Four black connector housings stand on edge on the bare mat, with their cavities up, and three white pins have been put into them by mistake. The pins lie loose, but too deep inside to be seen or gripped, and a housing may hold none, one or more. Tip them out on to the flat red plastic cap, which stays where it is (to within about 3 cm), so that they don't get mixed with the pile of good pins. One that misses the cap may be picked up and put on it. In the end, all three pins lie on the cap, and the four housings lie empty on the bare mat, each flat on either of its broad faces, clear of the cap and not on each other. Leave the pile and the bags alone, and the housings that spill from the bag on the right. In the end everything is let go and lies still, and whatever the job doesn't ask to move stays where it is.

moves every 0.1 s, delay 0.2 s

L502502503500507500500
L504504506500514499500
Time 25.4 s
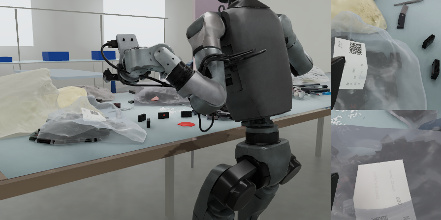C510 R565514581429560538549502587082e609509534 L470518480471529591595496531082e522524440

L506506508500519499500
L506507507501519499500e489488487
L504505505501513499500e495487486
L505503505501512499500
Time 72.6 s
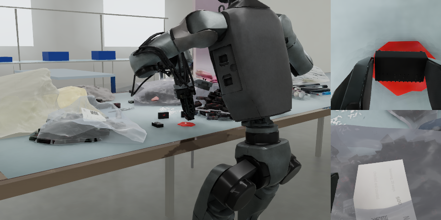C510 R565514581429560538549502587082e609509534 L518553521523597504521500402037e482506486

L502495500505495482490
L500494502507497479490
L502493504509498478490
L502493504509498478490
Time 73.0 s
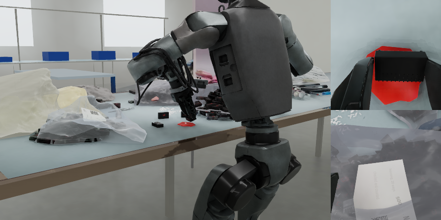C510 R565514581429560538549502587082e609509534 L519554519540591511532497405037e482510476

L502493503509498478490
L502493503510497478490
L501493502510497478490
L501493503510497478490
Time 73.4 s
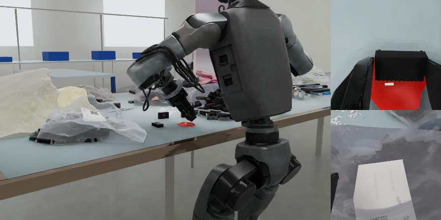C510 R565514581429560538549502587082e609509534 L519553520561577520535497406037e483513466

L502493503509497478490
L503494501508498481490
L503494500507498484490
L502495500504499490490
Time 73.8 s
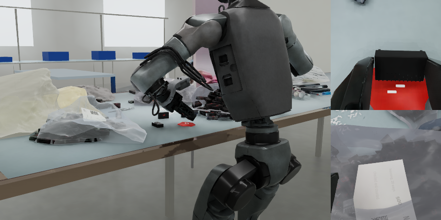C510 R565514581429560538549502587082e609509534 L519552521574560530538498408037e486515461

L502497499502499494490
L502498498
L502498498
L502498498
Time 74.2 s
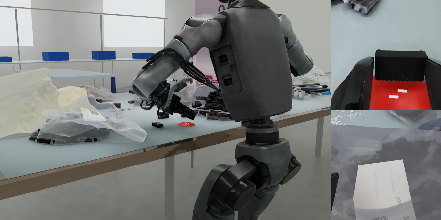C510 R565514581429560538549502587082e609509534 L520551521580549535540499408037e488517460

L502498498
L503498498
L503498498
L503498498
L503498498
L503498498
L502499498
hold
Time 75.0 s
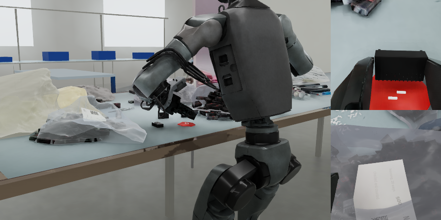C510 R565514581429560538549502587082e609509534 L520551521581548535540499408037e488517460

hold
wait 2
L498500500498502508490
L496501501495504516490
L490503502493505522490
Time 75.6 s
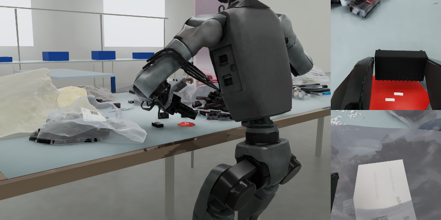C510 R565514581429560538549502587082e609509534 L520551521581547534540498408037e487517460

L487505503493504523490
L483506503493503521490
L483506503493503519490
L483506502494503516490
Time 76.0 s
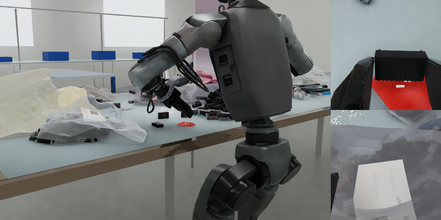C510 R565514581429560538549502587082e609509534 L518550522572564528535501406037e484513463

L482506502495503515490
L482506503495502515490
L480506504495502515490
L484505503496501512490
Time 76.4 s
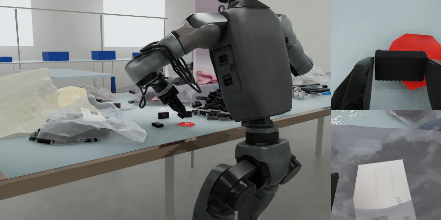C510 R565514581429560538549502587082e609509534 L512551523558579520531502405037e481510468

L484505503497502512490
L483504504497502513490
L481504506496502514490
L482504505496501512490
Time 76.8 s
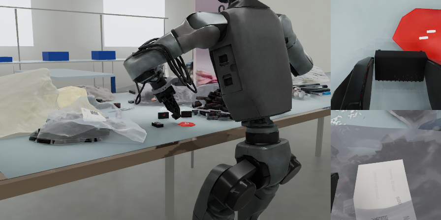C510 R565514581429560538549502587082e609509534 L507553524547587515528501404037e480508472

L483504504497501511490
L484504504497501512490
L485503505498502512490
L485503505498501511490
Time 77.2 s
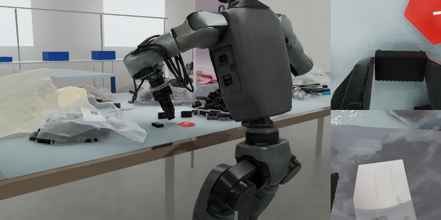C510 R565514581429560538549502587082e609509534 L502554525536593510525500403037e480506475

L485503504498501510490
L487502504498501510490e498490510
L488502504498501510490e498489510
L489502503498501509490
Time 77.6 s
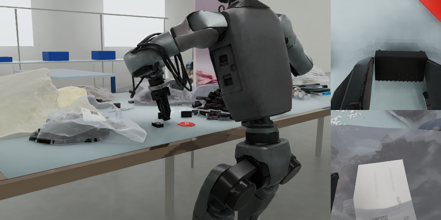C510 R565514581429560538549502587082e609509534 L498555526525597506523500403037e479505478

L491503502498500507490
L491502504499501508490
L490501505499501508490
L489500505499501508490
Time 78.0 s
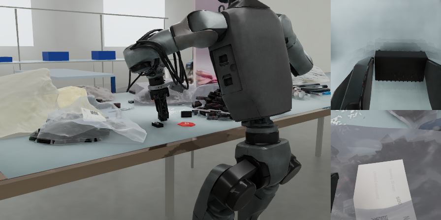C510 R565514581429560538549502587082e609509534 L496556526518598502521499402037e479503481

L490501505500500508490
L490501505500500508490
L491501505500500507490e499492508
L490501505500501507490e499491508
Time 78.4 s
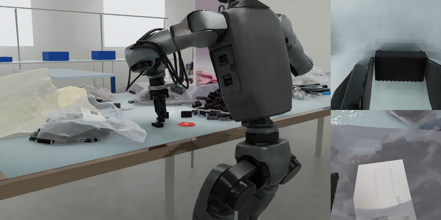C510 R565514581429560538549502587082e609509534 L494556526512599500520498402037e479502483

L491503504499500506490
L492504503499500506490
L493501505500500505490
L493500505501500504490
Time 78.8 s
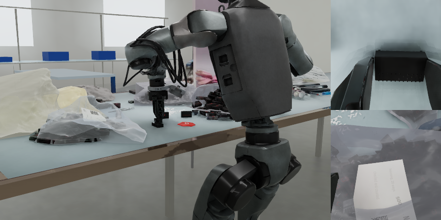C510 R565514581429560538549502587082e609509534 L492558527505600498518497402037e479501485

L494500504502500504490
L494500505502500504490
L494500505502500504490
L494500505502500503490
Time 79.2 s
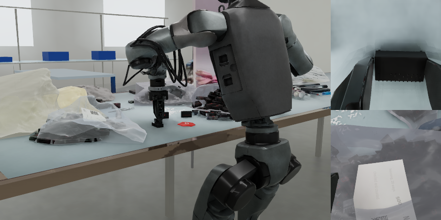C510 R565514581429560538549502587082e609509534 L492558527504600497518496402037e479500486

L494500505502500503490
L494500505502499503490
L494500505502499503490
L494500505502499503490
L495500505502500503490
L494500505502500503490
L495500505502500503490
L494500505502499503490
L494500505502499503490
L495500505502499503490
L496494507503499501514
L497489509504498499511
L498484511504497497508
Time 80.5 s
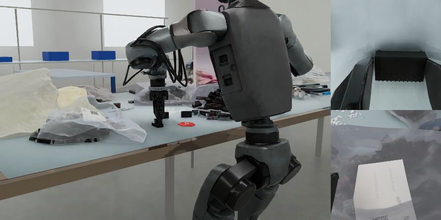C510 R565514581429560538549502587082e609509534 L492558527503600497518496402038e479500486

L500484515505496492500
L502486517505495489500
L501488518506494488500
L502491517505494489500
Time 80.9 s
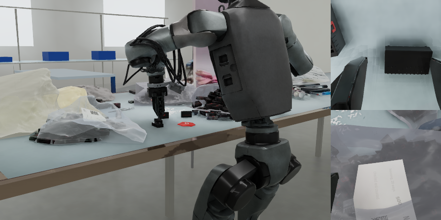C510 R565514581429560538549502587082e609509534 L492554529509600500521498402047e479499486

L502492516505495490500
L502493516505495491500e501497505
L501494514504495492500e500496504
L501495513503496494500
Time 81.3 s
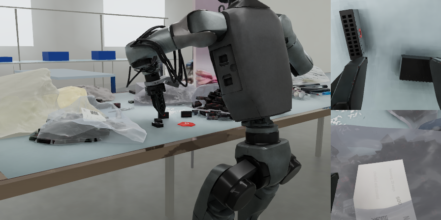C510 R565514581429560538549502587082e609509534 L494552534523597505527499404047e479500486

L500496512503497494500
L500496512504497495500
L500495512504497495500
L500496510504497495500
